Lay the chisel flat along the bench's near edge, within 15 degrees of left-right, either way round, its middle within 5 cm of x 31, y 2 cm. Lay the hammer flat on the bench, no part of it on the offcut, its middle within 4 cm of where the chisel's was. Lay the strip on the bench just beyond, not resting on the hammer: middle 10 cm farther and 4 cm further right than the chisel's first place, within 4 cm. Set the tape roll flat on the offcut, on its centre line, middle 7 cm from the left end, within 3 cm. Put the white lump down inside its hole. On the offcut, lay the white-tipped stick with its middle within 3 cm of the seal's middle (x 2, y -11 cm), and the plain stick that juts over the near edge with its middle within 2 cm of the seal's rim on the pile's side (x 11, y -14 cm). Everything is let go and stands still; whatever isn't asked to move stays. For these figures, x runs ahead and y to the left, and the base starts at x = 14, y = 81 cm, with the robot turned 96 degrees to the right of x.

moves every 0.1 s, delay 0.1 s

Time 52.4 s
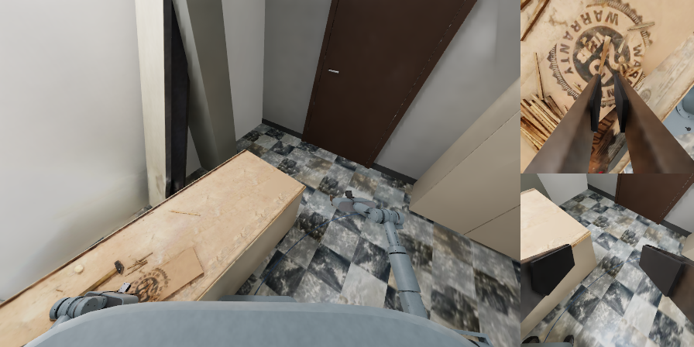C546 R610693395504567574600495500088e610652250 L368737287509596525599494487015e373634186 E500547

L468503449507483503500e533474455
L469499452506485504500e528475463
L474497460504489504500e522479473
L483497473502494503500e514487484
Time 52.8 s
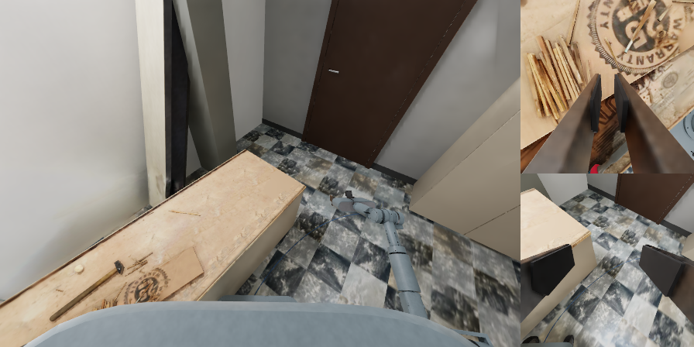C546 R610693395504567574600495500088e610652250 L354738269498593537599498510015e385625168 E500547

L494499489e505495494
L499500497
hold
hold
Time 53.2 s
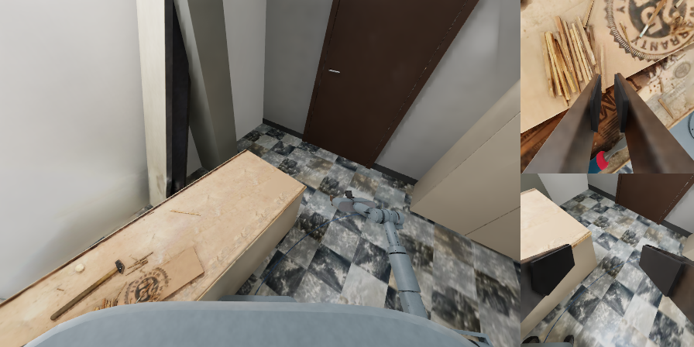C546 R610693395504567574600495500088e610652250 L351738263495592538599500514015e388622165 E500547

hold
L499509499e499504504
L496526498500498500500e498510510
L495529498e497511512
L498515500e498506507
L500503500
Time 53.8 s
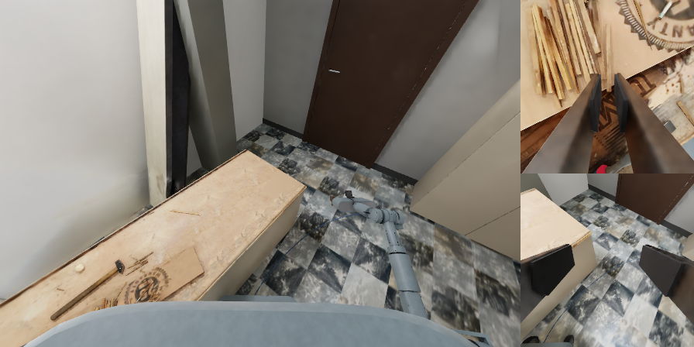C546 R610693395504567574600495500088e610652250 L349746261493593537599500517015e388625167 E500547

hold
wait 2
L500500502
L501501504
L501501505
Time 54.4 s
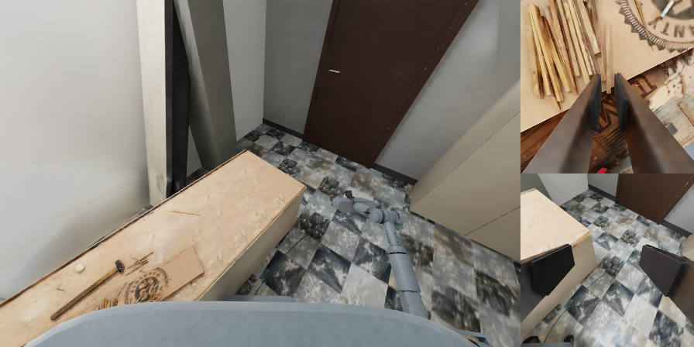C546 R610693395504567574600495500088e610652250 L349747262493592538599500517015e388625168 E500547

L501501504
L501502502
L500502501
L500502500
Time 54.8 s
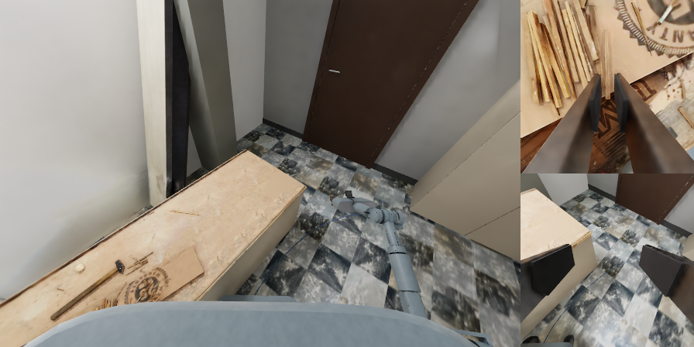C546 R610693395504567574600495500088e610652250 L349747264493592538599501516015e388626169 E500547

L500502500
L500500500
L500500500
L501500500
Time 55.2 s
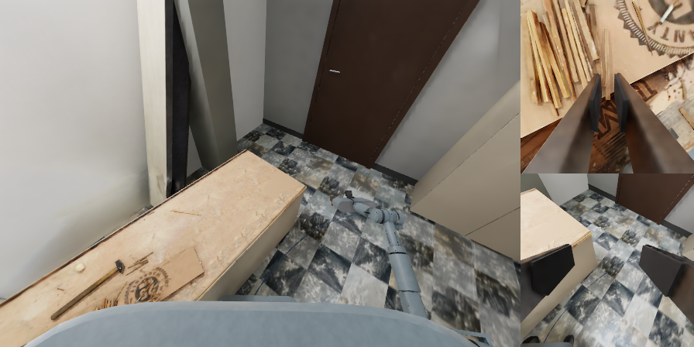C546 R610693395504567574600495500088e610652250 L349747264493592538599501516015e388626169 E500547

L501499500
L500499499
L500500498
L501501497
L501501496
L501501495
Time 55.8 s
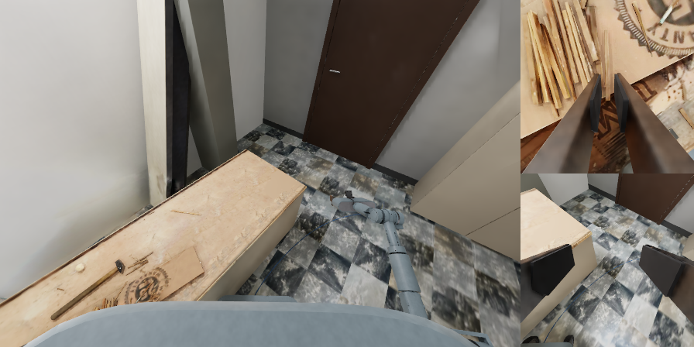C546 R610693395504567574600495500088e610652250 L349747264493592538599501516015e388626169 E500547

L501501495
L500501497
L500502499
L500503500
